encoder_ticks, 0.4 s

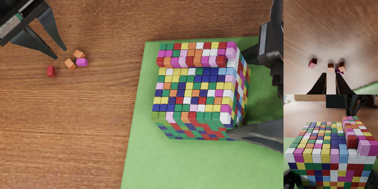R joints 15 135 48 58 -74 -28, 326 10 28, -2 99 -14, 100 2 0, 81. L joints 4 131 101 -71 12 -41, 385 246 33, -20 -22 -96, 73 -69 1, 12. Camera 25 -203 698, 37 41 -83, 18 -91 -37
2223,3582,2592,2707,1206,1725,81,2092,3544,3193,1236,2186,1579,12

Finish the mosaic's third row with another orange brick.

2223,3582,2592,2707,1206,1725,78,2092,3544,3173,1255,2186,1579,11
